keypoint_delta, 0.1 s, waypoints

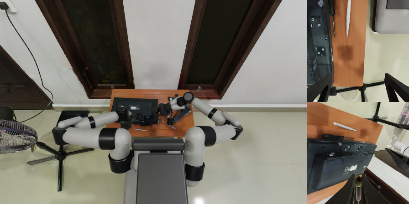R 26 987 545, -70 72 -4, -67 -67 -31, 10. L -166 1037 497, -1 100 -1, 1 -1 -100, 75. Camera 1191, 0 84 54, 100 -1 0

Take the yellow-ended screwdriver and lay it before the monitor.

R500500500496495499504503503 L516491505504504556511496474
